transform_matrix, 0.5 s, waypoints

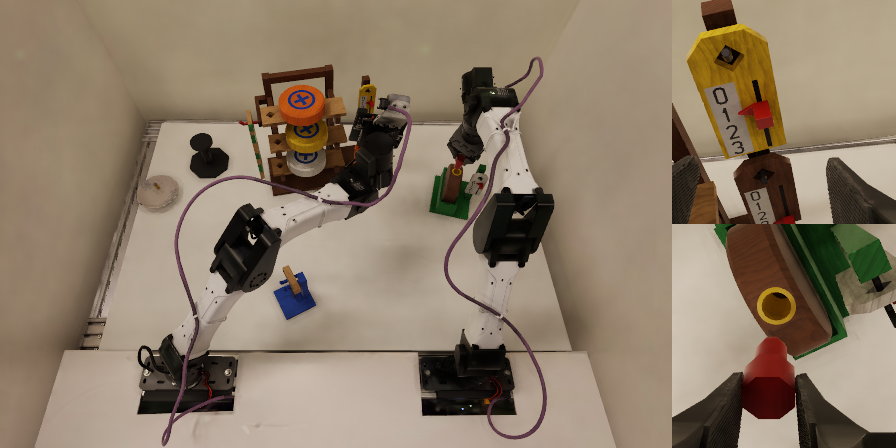R 480 -329 191, 37 -27 -89, -68 -73 -6, 22. L 515 -102 290, 99 -3 10, -2 -99 -15, 60. Camera -166 -8 964, 50 -1 -86, 0 -100 1
right matrix: 0.631 -0.683 0.368 0.480 -0.630 -0.728 -0.270 -0.329 0.452 -0.062 -0.890 0.191; gripper: 0.022
left matrix: -0.108 -0.015 0.994 0.515 -0.151 -0.988 -0.031 -0.102 0.983 -0.153 0.105 0.290; gripper: 0.060

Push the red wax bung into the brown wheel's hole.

right gripper: 0.000
left matrix: -0.120 0.049 0.992 0.523 -0.119 -0.992 0.035 -0.095 0.986 -0.114 0.125 0.288
